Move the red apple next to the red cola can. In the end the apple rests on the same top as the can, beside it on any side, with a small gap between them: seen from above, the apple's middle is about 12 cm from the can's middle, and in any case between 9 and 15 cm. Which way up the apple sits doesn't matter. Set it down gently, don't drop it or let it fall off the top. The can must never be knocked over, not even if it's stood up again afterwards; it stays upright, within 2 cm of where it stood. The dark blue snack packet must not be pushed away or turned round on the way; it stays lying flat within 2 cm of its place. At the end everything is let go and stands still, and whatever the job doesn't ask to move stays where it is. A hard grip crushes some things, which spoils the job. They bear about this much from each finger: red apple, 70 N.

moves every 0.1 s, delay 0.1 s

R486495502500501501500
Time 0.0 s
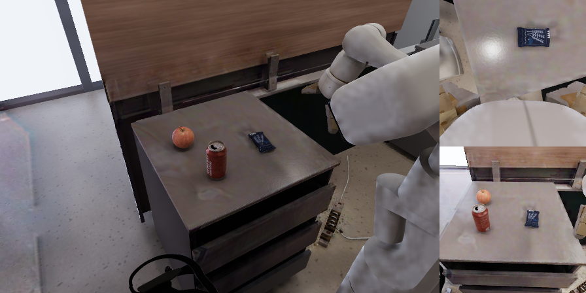C539 R582625450469594512529522407169e646586361

R472490504499502502500
R474493503
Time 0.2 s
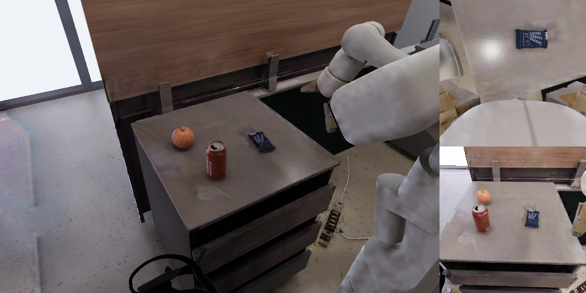C539 R579623450468594513527522406169e645586363

R473496504499501501500
R468495505498503502500
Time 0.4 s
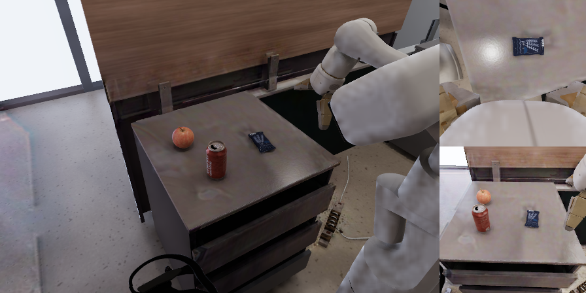C539 R574621451467594513526522406169e643587366

R462495505498502503500
R475498504
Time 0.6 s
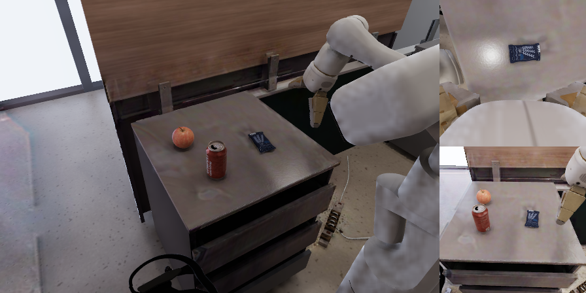C539 R567620451466593513523521405169e641587370

R475499504499501502500
R468497505498504503500
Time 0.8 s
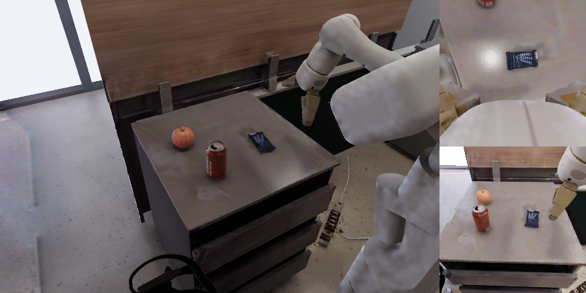C539 R563619452464593512521521405169e638587373

R462498505497503503500
R474500503
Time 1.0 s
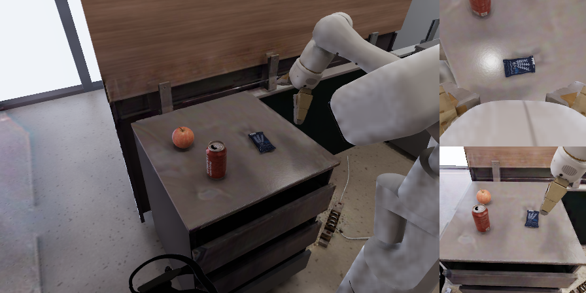C539 R556618453462592512518520404169e636588376

R475502504499502502500
R469501505498505504500e484499511
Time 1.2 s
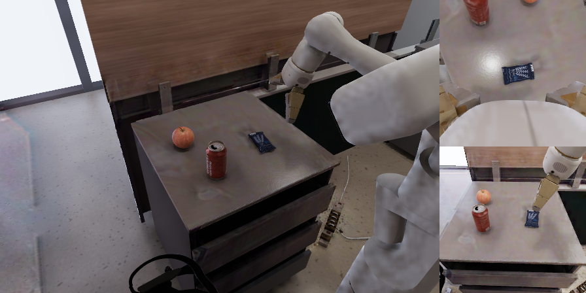C539 R551618454461591512516519403169e633588379

R462501505497504504500
R475500502
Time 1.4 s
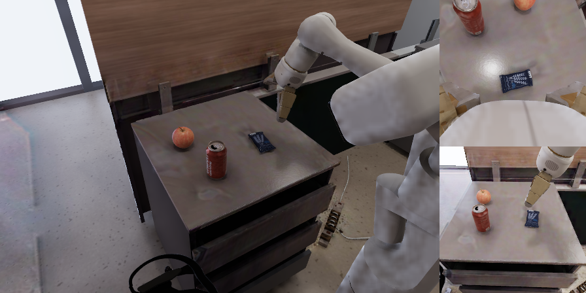C539 R544618455459590512512518402169e630588381

R475502504499502502500
R469503506498505504500
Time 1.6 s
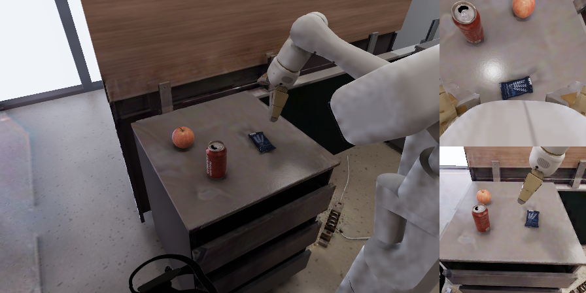C539 R539617455457590511510517402169e627589383

R463505506497504504500
R476504504499502502500
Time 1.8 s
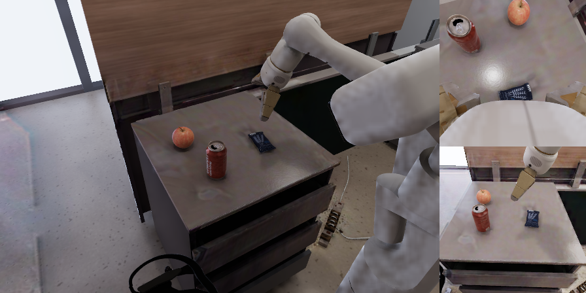C539 R532618456455589512506516401169e624589386

R475505504499502502500
R469505505498504503500
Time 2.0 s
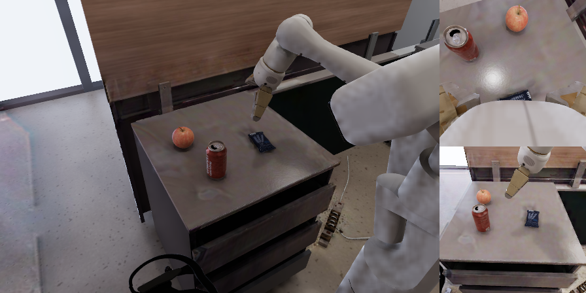C539 R527618457454588512504515401169e621590388

R463508506497504503500
R476507504498503502500
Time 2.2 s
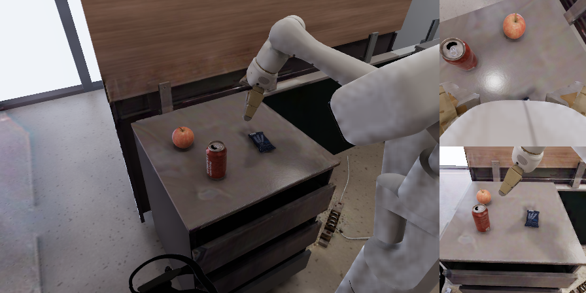C539 R521619458452587512500514401169e618591390

R476508504499502502500e484500505
R470508506498503503500
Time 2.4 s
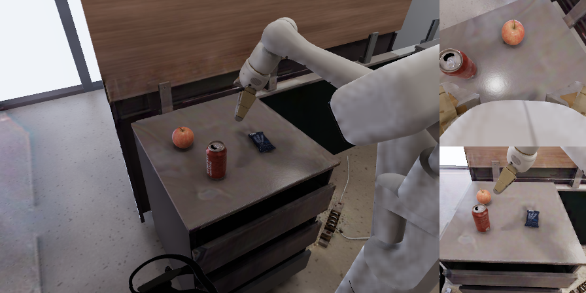C539 R516620459450586512498513401169e614591392

R463509503498504503500
R476508503499502501500
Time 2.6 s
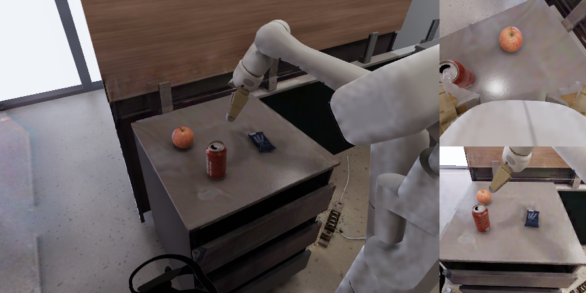C539 R509621460448585512494511401169e611591393

R477510503499501501500
R471511506498503502500
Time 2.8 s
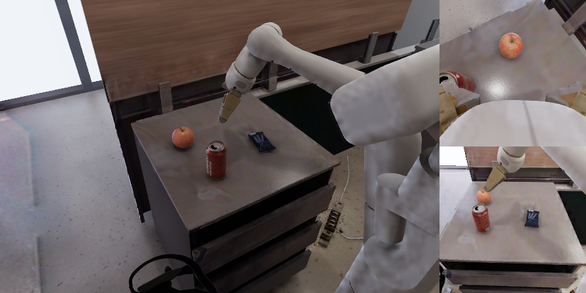C539 R504622460448584513493510401169e607592395

R465515505498503502500
R476512504
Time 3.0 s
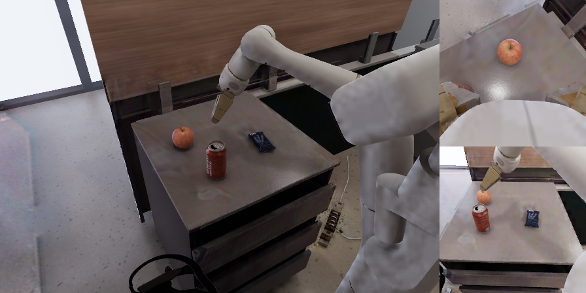C539 R498624461446583513490509401169e604593396

R478514504499501500500
R473516506499502501500
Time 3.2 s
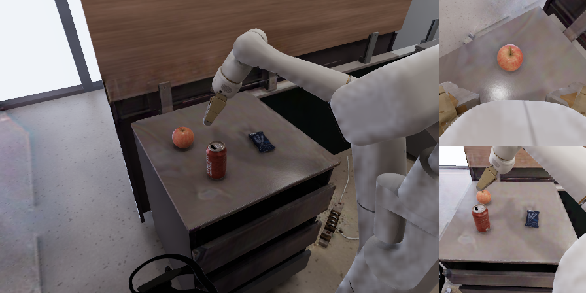C539 R493626461446583513489508401169e600594398

R469520504
R479515503
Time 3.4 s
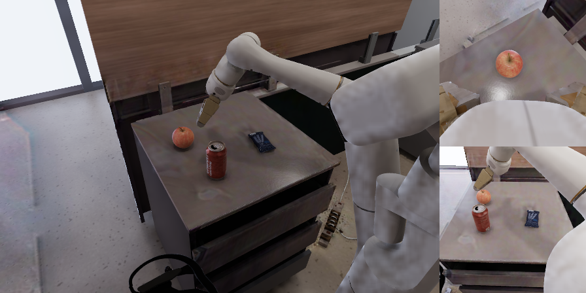C539 R487629462445583513488508401169e597595400

R485516503
R489517504
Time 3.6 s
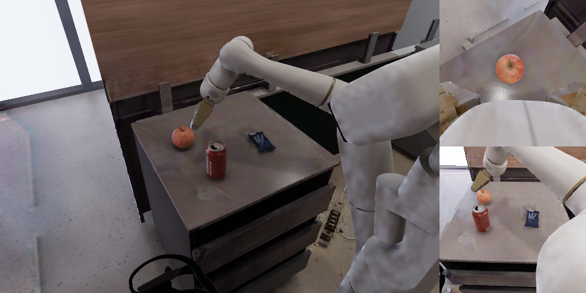C539 R484632463445583513488508401169e594597401

R490518502
R491515501
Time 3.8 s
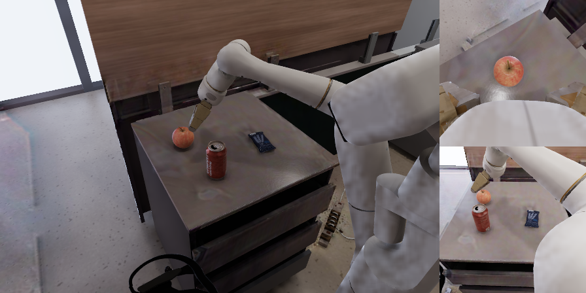C539 R482635464445582513488508401169e593597402

R492513500
R494511500
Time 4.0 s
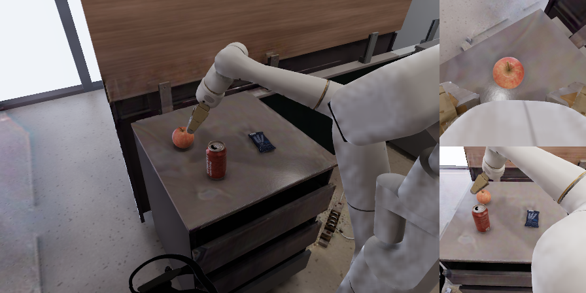C539 R480637464445582513488508401169e592598402

R495510500
R495508500
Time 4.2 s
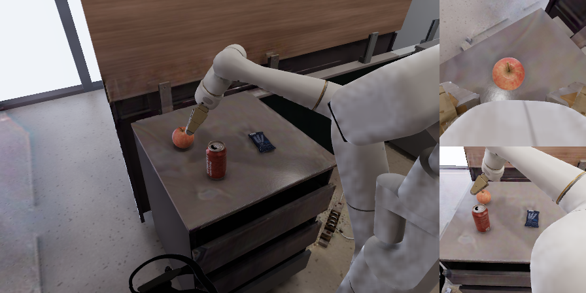C539 R479638464445582513488508401169e591598402

R496508499
R496508499
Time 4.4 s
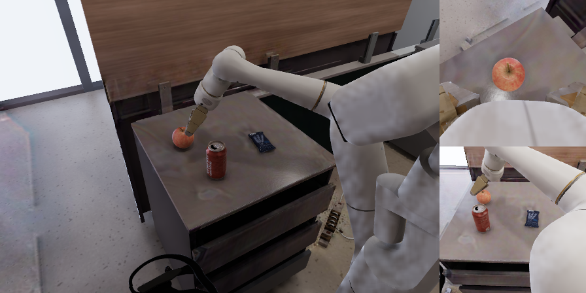C539 R479639464445583513488508401169e591598403

R496508500
R496507500
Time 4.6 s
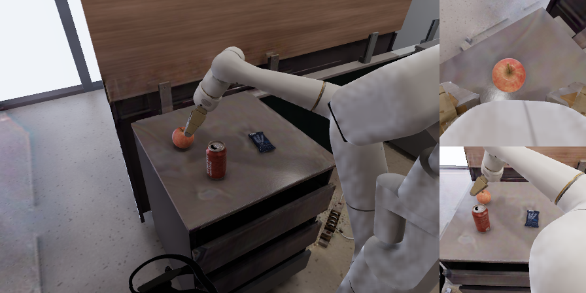C539 R478640464445582513488508401169e590598403

R497505500
R498504499
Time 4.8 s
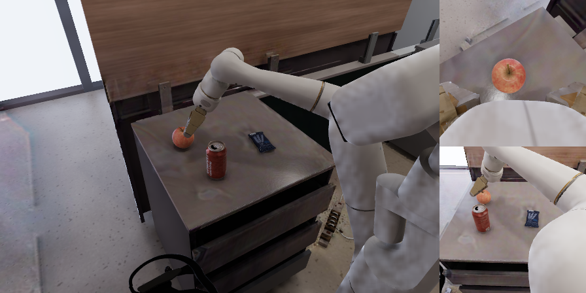C539 R478641464445583513488508401169e590599403

R499503500
R499503500
R499503499
R499502499
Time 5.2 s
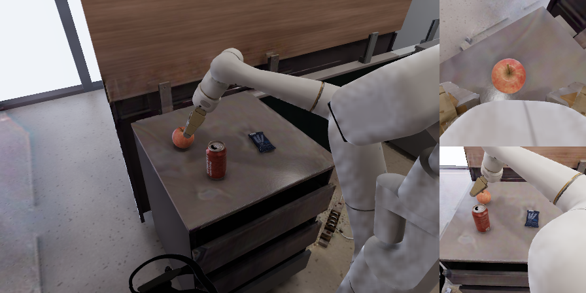C539 R477641464445583513488508401169e590599403

hold
hold
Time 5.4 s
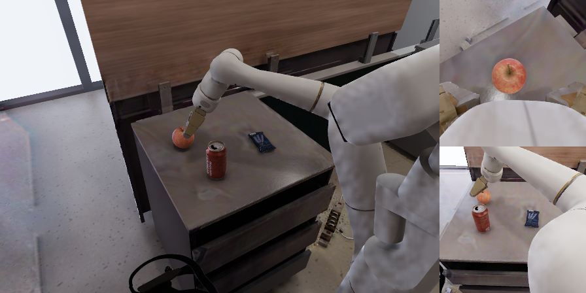C539 R477641464445583513488508401169e590599403

hold
R494513500
R489526499
R489532499500500500470
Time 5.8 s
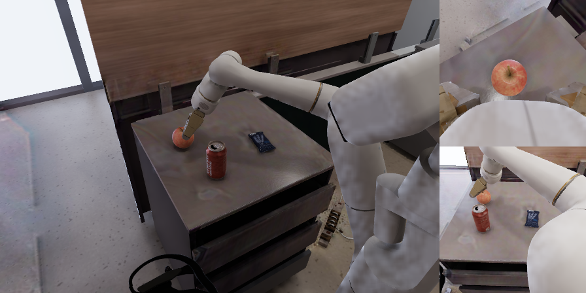C539 R475645464445582513488508401169e589599404

R491531500500500500470
R495524502499500499483
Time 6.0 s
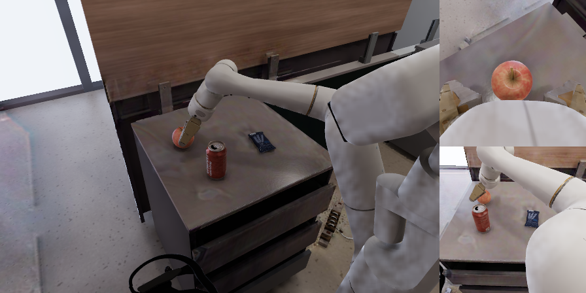C539 R472651464445582513488508401149e588600404

R497518502
R498511502
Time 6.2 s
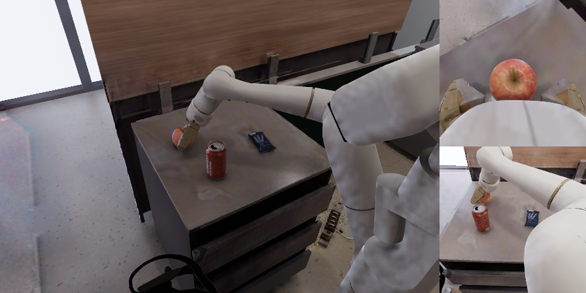C539 R471656464445583513488507401140e587601405

R500508501
R501504502500501500460
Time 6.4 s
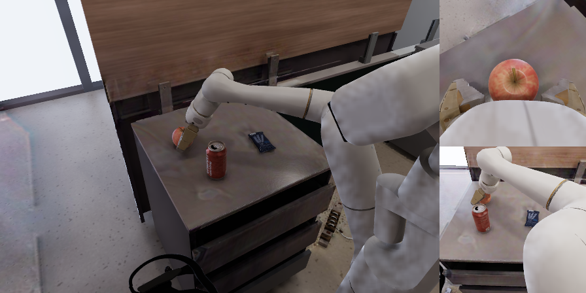C539 R471658464445583512489507401140e586602406

R501501502500501500460
R502500501500500500460
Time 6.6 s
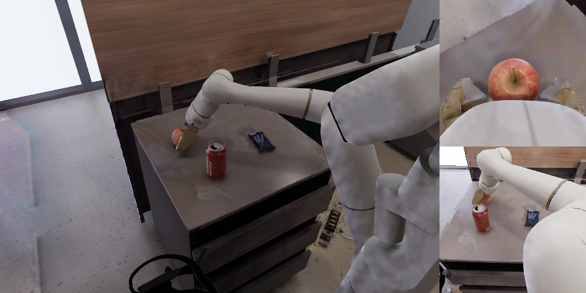C539 R471658464445583513488507401116e586602406

R502500501500500500460
R501500501500500500460
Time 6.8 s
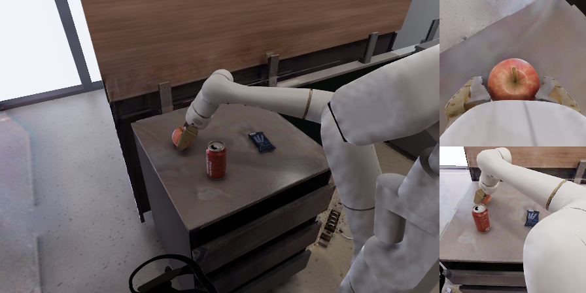C539 R471658464445583513488507401086e586602406

R501500501500500500460
R501500501500500500460
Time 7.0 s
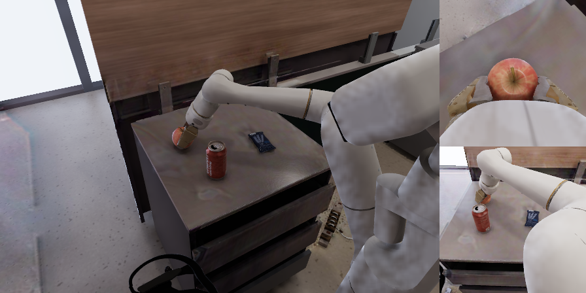C539 R471658464445583513488507401076e586602406

R501500501500500500460
R501500501500500500460
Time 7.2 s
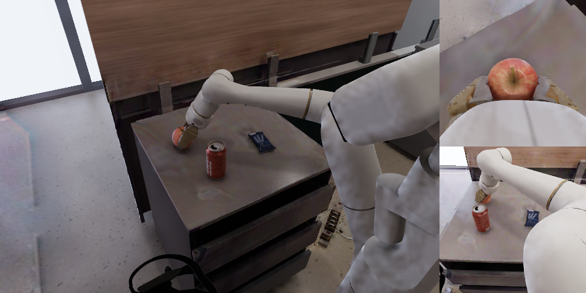C539 R471658464445583513488507401076e586602406

R501491501
R500482500
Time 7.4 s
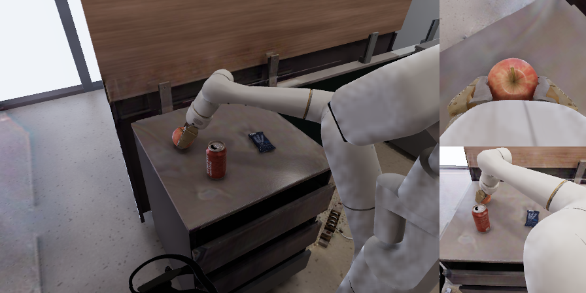C539 R471658464446583512488507401076e586602406

R502466500
R504455497
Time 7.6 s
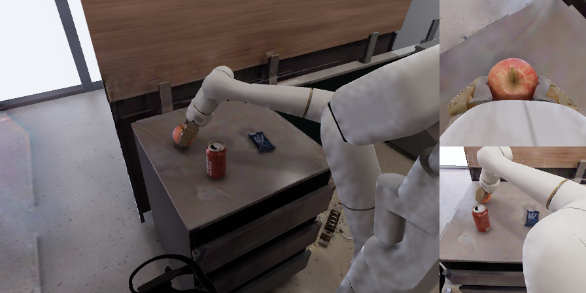C539 R472655464446584512488507401076e586602406

R503465498
R499483499
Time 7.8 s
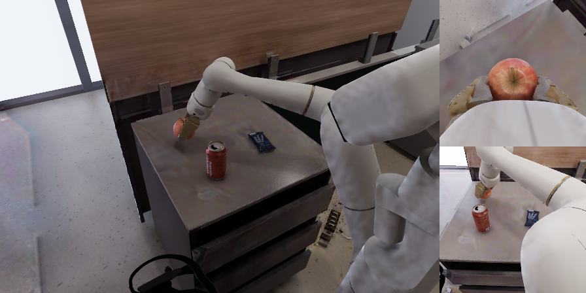C539 R473648464446584512488507401076e586601405

R499493499
R499493499
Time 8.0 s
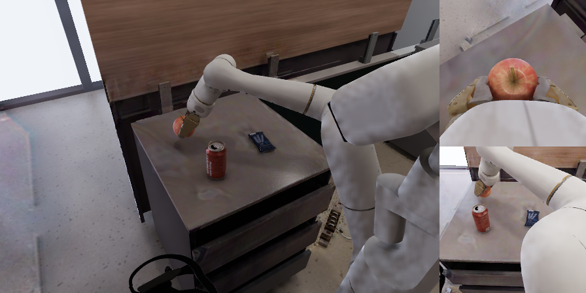C539 R473646464446583512488507401076e586601405

R500494499
R500494499
R500494499
R499496500
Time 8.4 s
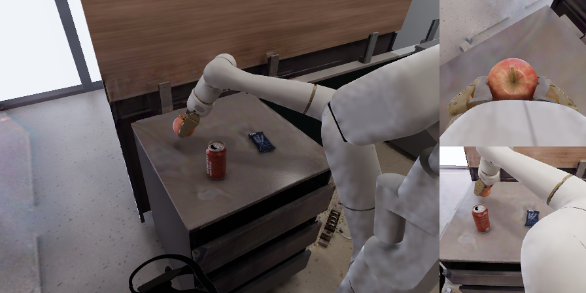C539 R473645464446583512488507401076e586600404

R500498500
hold
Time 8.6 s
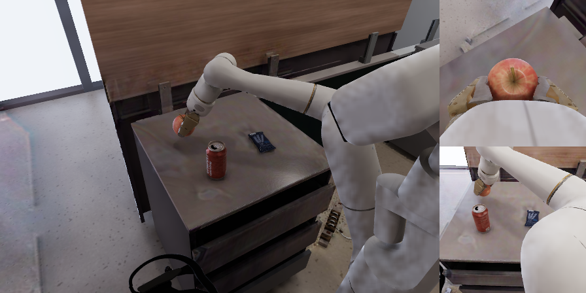C539 R473645464445583513488507401076e586600404

hold
hold
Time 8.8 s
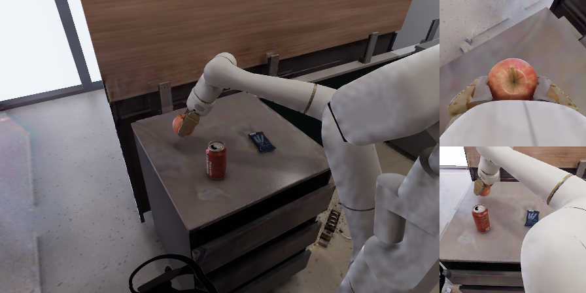C539 R473645464445583513488507401076e586600404

hold
R511498497500499500490
R522495494500497500490
R531492493500496501490
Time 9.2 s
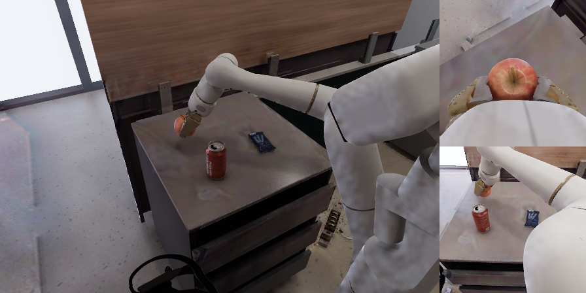C539 R475645463445583512490507401076e589599404

R534492492500494501490
R533493493500494500490
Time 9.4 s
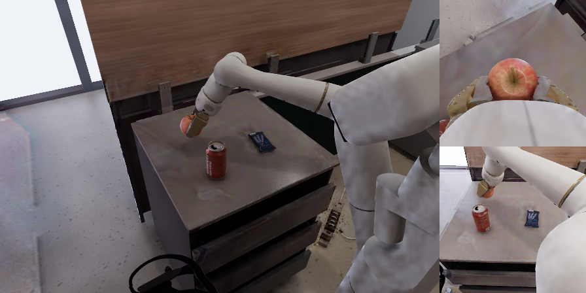C539 R481643461444583509494507400076e595598402

R533496493500494500490
R535499491500493500490
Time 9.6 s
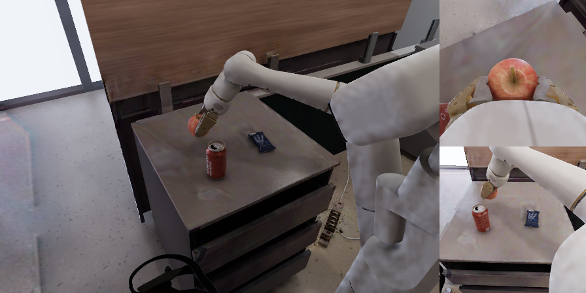C539 R488642459444583506499507400076e601596401

R533499493500494500490
R532501493500494500490
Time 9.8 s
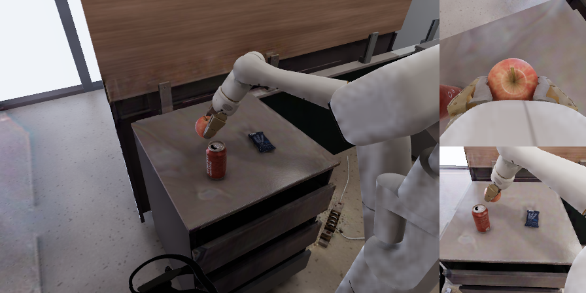C539 R495642458444583503505507400076e606595399

R534505492500493500490
R532505493500494500490
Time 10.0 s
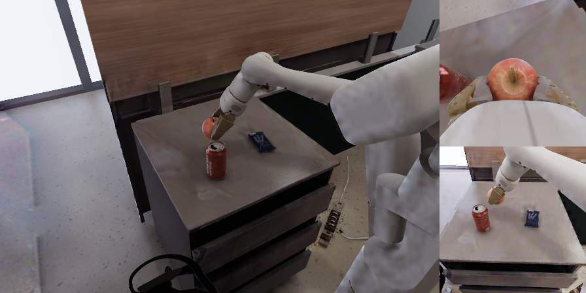C539 R501643456444583500510507401076e611594397

R530510494500496500490
R529516493500497500490
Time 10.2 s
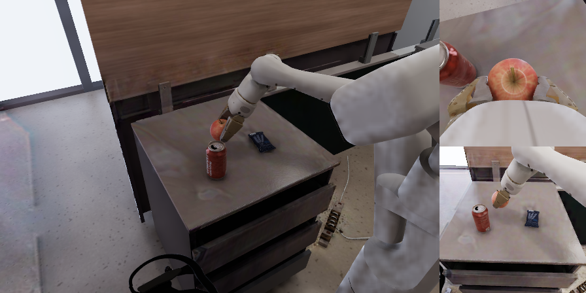C539 R508644454444583498514507401076e616594395

R528517494500497500490
R521520495
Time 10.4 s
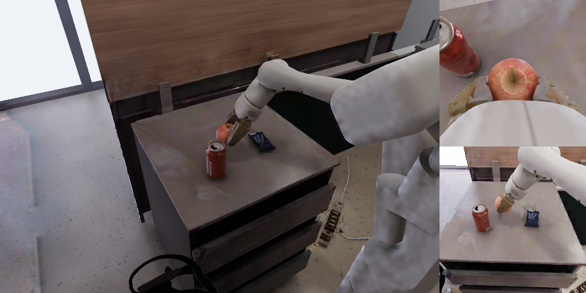C539 R513648453444583497517508402076e621593393

R515525497
R509521497
